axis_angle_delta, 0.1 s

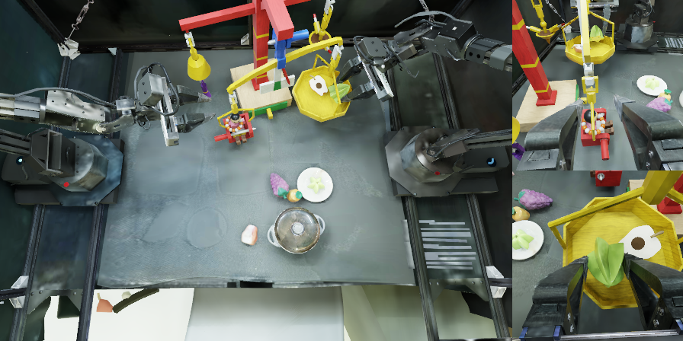R 149 -220 161, -20 74 -64, 96 27 1, 36. L 82 101 219, 24 -94 -25, -97 -25 0, 32. Camera -257 -3 828, 29 0 -96, -2 -100 0

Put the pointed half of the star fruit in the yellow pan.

right position: -0.8 0.0 -0.8; rotation: -0.18 0.95 0.26 1.5; gripper: 0.0
left position: 0.0 0.0 0.0; rotation: -0.54 0.80 0.28 0.1; gripper: 3.2
